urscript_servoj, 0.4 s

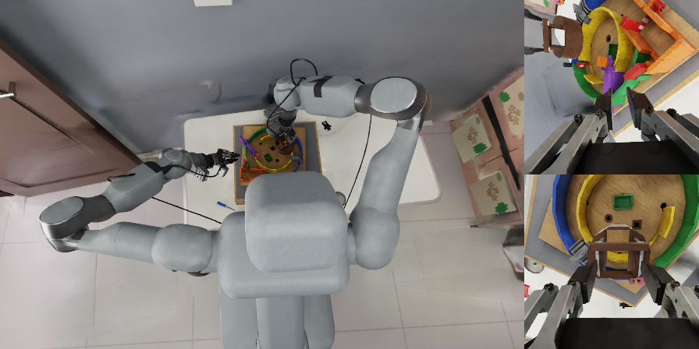R joints 55 74 -107 90 47 -22 -56, 454 -67 234, -3 -4 -100, 88 47 -5, 54. L joints -16 -13 82 -115 12 -15 16, 398 136 198, 34 -66 -67, -54 44 -71, 17. Camera -43 50 1316, 31 -1 -95, -5 -100 0
servoj([0.9608, 1.2948, -1.8590, 1.5748, 0.8222, -0.3848, -0.9770]) # right
rq_move(119) # right
servoj([-0.2875, -0.2342, 1.4257, -2.0047, 0.2031, -0.2655, 0.2858]) # left
rq_move(211) # left

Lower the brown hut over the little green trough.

servoj([0.9165, 1.3287, -1.8272, 1.5957, 0.8359, -0.4213, -0.9022]) # right
rq_move(221) # right
rq_move(207) # left
